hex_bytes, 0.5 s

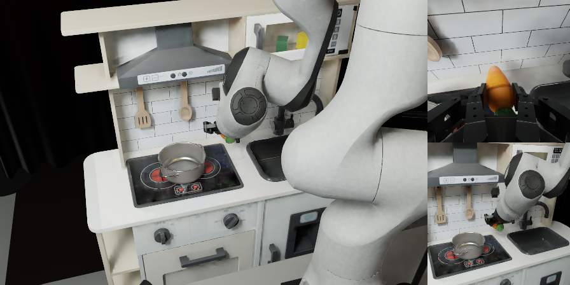R 30 649 930, -10 67 73, 99 1 13, 34. Camera 738, 0 60 80, 100 1 0

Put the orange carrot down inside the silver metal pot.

72D5086AE72D7848C5FF6
